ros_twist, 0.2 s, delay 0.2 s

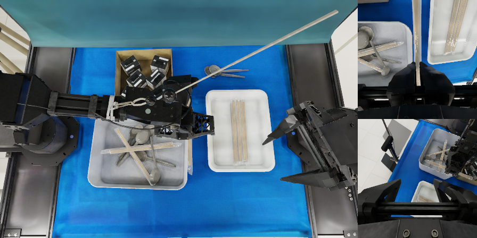R -114 -186 373, -27 68 -69, 93 38 1, 70. L -20 -18 179, 4 -19 -98, 0 -98 19, 6. Camera -157 6 832, 26 1 -96, 0 -100 -1

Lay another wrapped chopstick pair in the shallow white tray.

right_twist: {linear: {x: 0.000, y: 0.000, z: 0.000}, angular: {x: 0.00, y: 0.00, z: 0.00}}
right_gripper: {position: 0.070}
left_twist: {linear: {x: 0.036, y: -0.233, z: -0.089}, angular: {x: -0.36, y: 0.00, z: -0.01}}
left_gripper: {position: 0.000}
